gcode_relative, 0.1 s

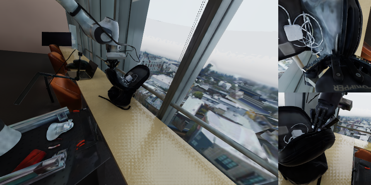R 581 263 301, 14 24 -96, -99 10 -12, 9. Camera 315 -433 522, 60 63 -49, 78 -58 21

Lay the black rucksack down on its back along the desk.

G91 G1 X-1.2 Y8.9 Z1.8 A0.2 B0.9 C-3.9 S0.1
